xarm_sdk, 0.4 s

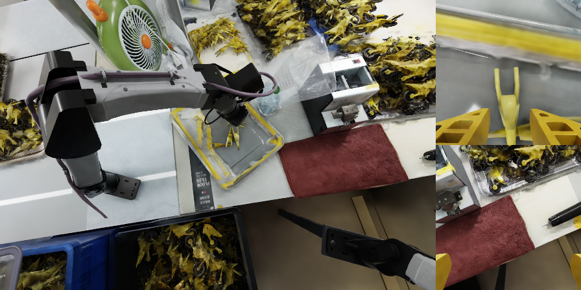R 280 -443 303, 47 -1 -88, 0 -100 1, 94. L 328 38 25, 28 -14 -95, -47 -88 -1, 30. Camera 78 2 540, 24 13 -96, 23 -97 -7
right.set_servo_cartesian([280.0, -443.0, 302.9, 179.4, -27.9, 0.3])
right.set_gripper_position(848)
left.set_servo_cartesian([328.5, 38.0, 24.8, -179.6, -18.1, -28.4])
left.set_gripper_position(274)

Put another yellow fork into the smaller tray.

right.set_servo_cartesian([280.2, -442.9, 303.2, 179.4, -28.0, 0.3])
right.set_gripper_position(850)
left.set_servo_cartesian([335.9, 34.4, 15.3, -179.5, -17.9, -27.9])
left.set_gripper_position(263)
